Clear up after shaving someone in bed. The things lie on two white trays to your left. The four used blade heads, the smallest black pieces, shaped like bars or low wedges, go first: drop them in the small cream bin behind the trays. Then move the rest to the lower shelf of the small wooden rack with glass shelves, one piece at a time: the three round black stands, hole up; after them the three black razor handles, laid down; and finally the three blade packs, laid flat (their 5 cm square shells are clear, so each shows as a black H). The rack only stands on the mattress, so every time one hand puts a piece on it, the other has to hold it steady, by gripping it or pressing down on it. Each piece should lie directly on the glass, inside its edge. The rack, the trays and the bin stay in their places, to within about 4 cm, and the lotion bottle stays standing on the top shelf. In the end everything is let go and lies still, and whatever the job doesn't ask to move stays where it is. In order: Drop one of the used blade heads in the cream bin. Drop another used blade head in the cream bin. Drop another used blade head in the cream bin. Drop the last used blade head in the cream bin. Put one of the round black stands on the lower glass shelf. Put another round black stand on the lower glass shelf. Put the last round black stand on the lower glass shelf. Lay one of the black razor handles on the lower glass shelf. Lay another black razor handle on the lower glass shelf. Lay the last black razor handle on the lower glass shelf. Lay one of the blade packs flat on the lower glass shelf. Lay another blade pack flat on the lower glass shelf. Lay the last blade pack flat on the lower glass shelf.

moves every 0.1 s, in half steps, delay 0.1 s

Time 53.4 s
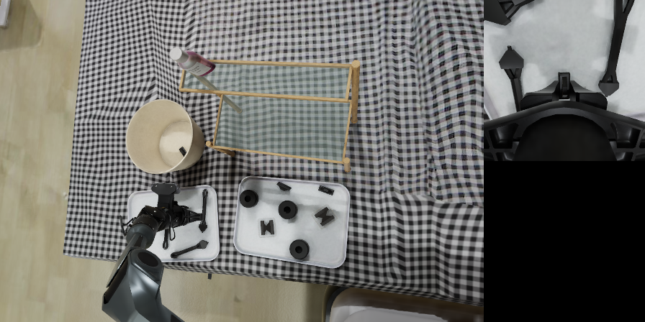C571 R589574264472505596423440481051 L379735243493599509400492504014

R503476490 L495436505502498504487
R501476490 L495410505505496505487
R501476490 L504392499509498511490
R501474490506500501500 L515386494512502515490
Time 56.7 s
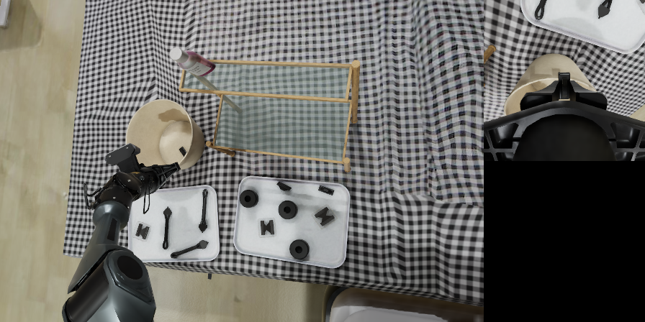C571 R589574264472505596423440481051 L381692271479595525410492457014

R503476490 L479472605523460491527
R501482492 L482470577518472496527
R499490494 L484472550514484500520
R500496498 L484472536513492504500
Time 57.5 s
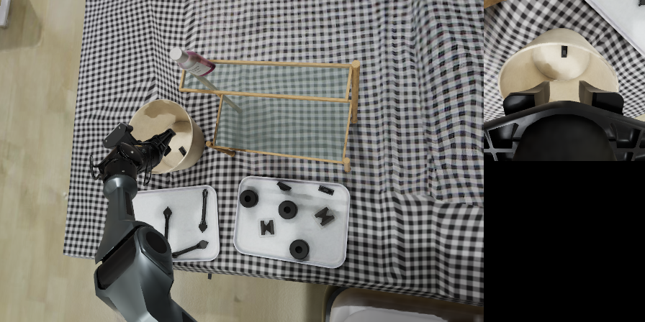C571 R589571263472503596423440479051 L381695283480594527423502436040

L582492447514486502500
L595514452516486500500
L614546459516484496500
L626570460513484494500
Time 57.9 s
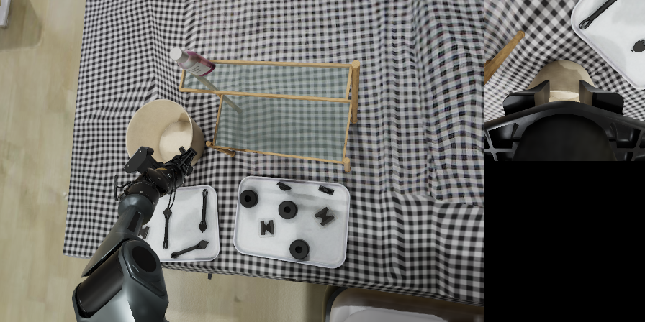C571 R589571263472503596423440479051 L400700268482595527429506430040

L632578461515482492500
L636582456515480490500
L626576458513480488500
L614570463513484488500
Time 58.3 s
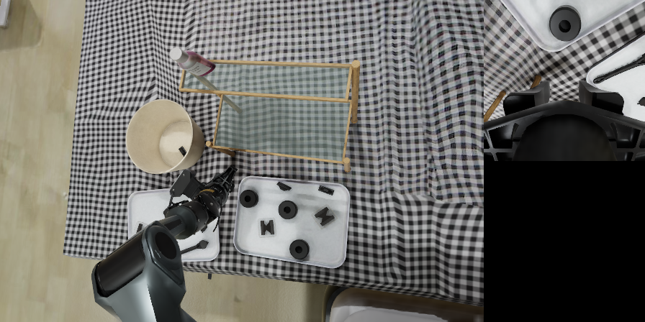C571 R589571263472503596423440479051 L421712259484595528437513423040

L582550477511490493500
L555534487509494495500
L524514499506498499500
L505504505
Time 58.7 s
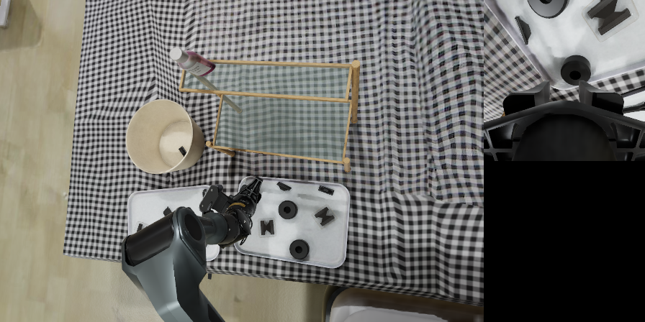C571 R589571263472503596423440479051 L434719254487594531443518420040

L501500506
L501502506
L501502506
L501502506
L501500506
L501502506
L501502506
L499500506
L499500506
L499502506
L501502506
L499500506
L499500506
R489500509499498504500 L515506506504504501500
R478500521499496508500 L529510508504508501500
R455506546496490517500 L565518520510518503500
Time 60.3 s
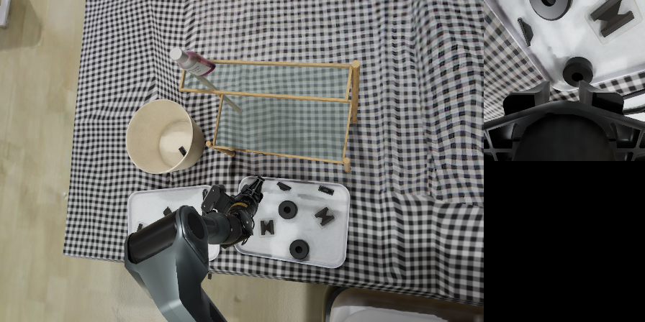C571 R588571263472502596423439479051 L435720255487594532442519421040

R436512567495484523500 L594524528513528504500
R411520580492480529500 L602524537517530506500
R394524584492476531500 L594520542519530506500
R395530574494476529500 L558520531515518504500
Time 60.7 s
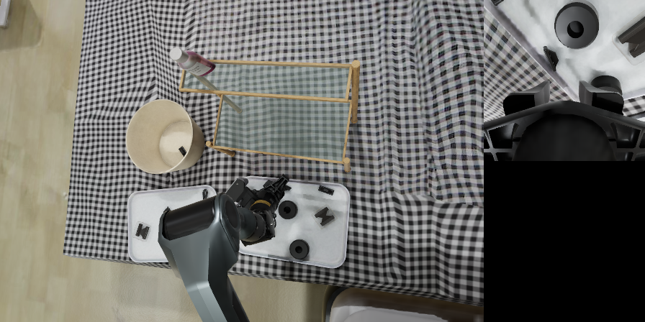C571 R577574275464503593433429477051 L449723259491591539430522432040

R403530563493476527500 L531522524510508503500
R428520539497482521500 L508528519508502501500
R448510523500486514500 L500534514506500501500
R473494508503492510500 L498536512506498501500
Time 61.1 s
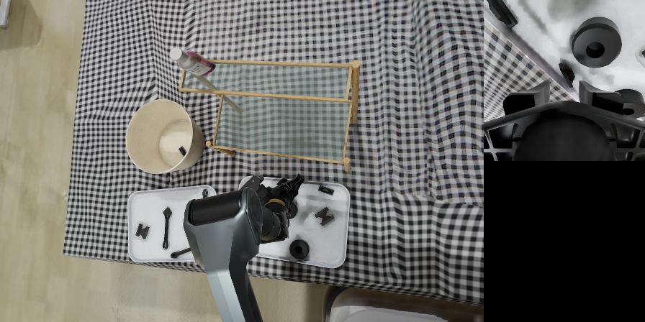C571 R563582285455504589445420476051 L455728261493590543426524438040

R488484500505496505500 L498536512506498501500
R495478495506498503500 L496526513506498501500
R497476492506498503500 L493516511506498501500
R499480494506498501500 L493514511506498501460
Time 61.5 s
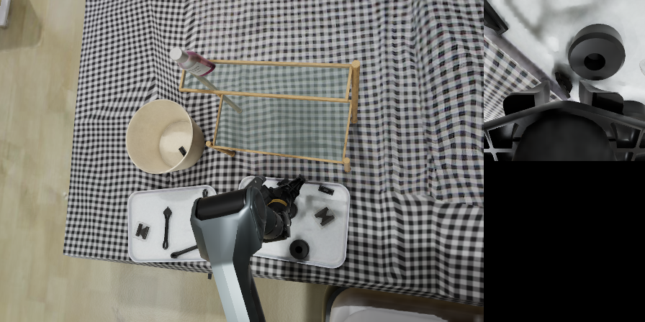C571 R560583287453504588447419475051 L455732261493590543426524438040

R501484494506498499500 L493516507504498501460
R503484494 L496500502502498500476
R501482494 L500486498500498500486
R501482494 L501462492498500500486
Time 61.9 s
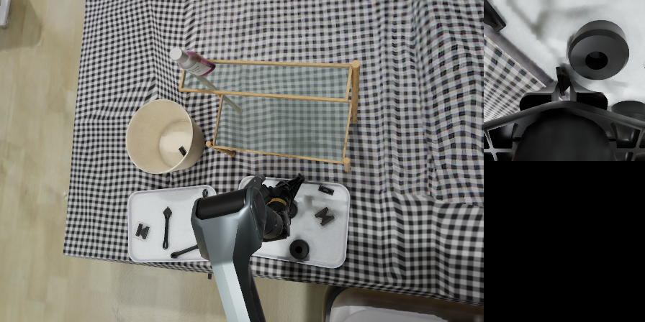C571 R560584287453504588447419475051 L455733262492589544426525437015

R501482494 L504438487498500500486
R501482494 L508434471496502501490
R501482494 L510440452492504501490
R501482494 L510460448492504501490
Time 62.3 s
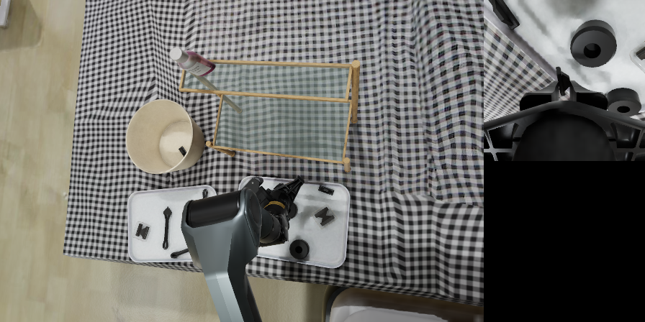C571 R560584287452504588447419475051 L456724258493591542426523437015

R501482494 L509472457492504501490
R501482494 L503486475
R501482494 L499494490498500500490
R501484494 L498498498
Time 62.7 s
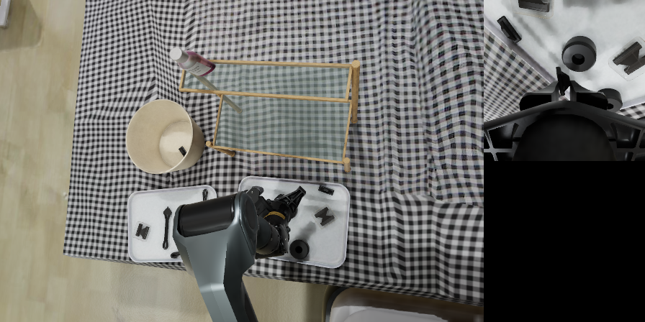C571 R560583286452504588447419474051 L457720252494592538425521437015

R503486496 L498500498
R503488496 L498500496
R504494498 L498500498
R504496499
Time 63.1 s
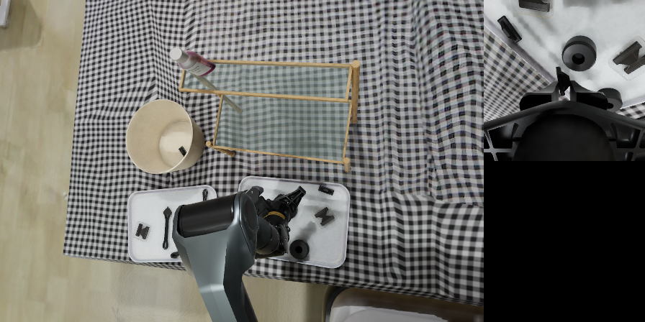C571 R560582286452502587447419473051 L457719252494592538425521437015

R504496499 L498500498
R504496499 L498500498
R504498499
R504496499
R504498499
R504498499
R504498499
R504498499
R504498499
R491504505498498502500 L485494508500500502490
R475510511497494506500 L470486518501500504490
R447528525494488513500 L436468536499502508490
R422550536490484517500 L406452554500502512490
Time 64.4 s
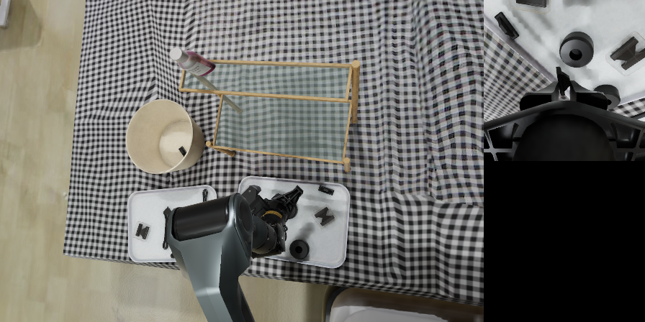C571 R558582287451501587450418473051 L454718252493593537425519437015

R396572540485478522500 L376434572500502514490
R384584537483476526500 L359422581498502516490
R389582528483476526500 L349416584496504515490
R400576519485478524500 L347410584496504515490
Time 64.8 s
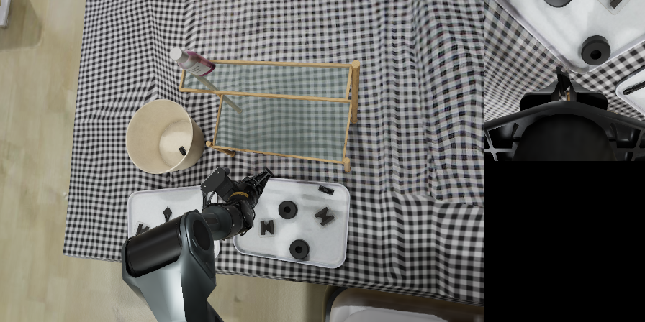C571 R542595294441502581463410476051 L434708263487592536423513437015

R429552509488484518500 L349412580495504511490
R450530504494488513500 L351412578495504511490
R474504501499494508500 L354416575497504508490
R486488500503498506500 L354418575497504510490
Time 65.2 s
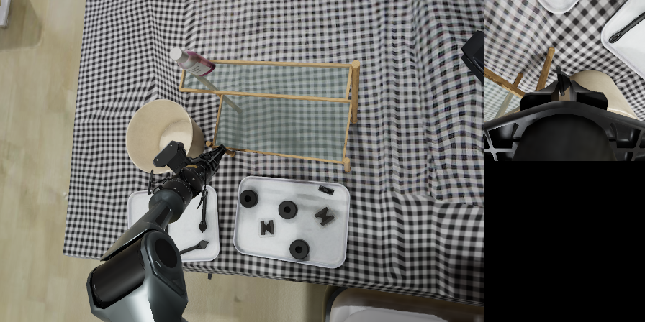C571 R530608296434503575473406481051 L406695278482593533422507437015

R494482499 L364440572497506510490
R498482498 L370454569497504508490
R500484500 L400466553499504508526
R500484500 L426468538501504506526
